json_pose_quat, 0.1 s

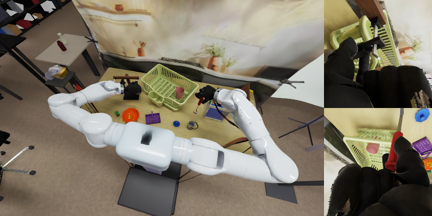R 392 -223 337, -19 33 -93, -87 -50 0, 15, tips 19 -127 204, 13 -160 187, -4 -126 111, 10 -126 101, 20 -115 89. L 512 282 211, 71 12 -69, 17 -99 1, 15, tips 16 142 194, 19 162 183, -1 135 104, 16 126 89, 28 121 85. Camera -138 -92 1042, 50 12 -86, 24 -97 0
{"right": {"position": [0.392, -0.223, 0.337], "rotation": [0.096, -0.849, 0.492, 0.168], "gripper": 0.015, "thumb": [0.019, -0.127, 0.204], "index": [0.013, -0.160, 0.187], "middle": [-0.004, -0.126, 0.111], "ring": [0.010, -0.126, 0.101], "little": [0.020, -0.115, 0.089]}, "left": {"position": [0.512, 0.282, 0.211], "rotation": [0.031, -0.916, -0.080, -0.392], "gripper": 0.015, "thumb": [0.016, 0.142, 0.194], "index": [0.019, 0.162, 0.183], "middle": [-0.001, 0.135, 0.104], "ring": [0.016, 0.126, 0.089], "little": [0.028, 0.121, 0.085]}}

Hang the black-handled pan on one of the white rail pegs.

{"right": {"gripper": 0.000, "thumb": [0.019, -0.128, 0.204], "index": [0.012, -0.160, 0.187]}, "left": {"position": [0.513, 0.283, 0.207], "rotation": [0.033, -0.910, -0.079, -0.407], "gripper": 0.000, "thumb": [0.016, 0.142, 0.193]}}
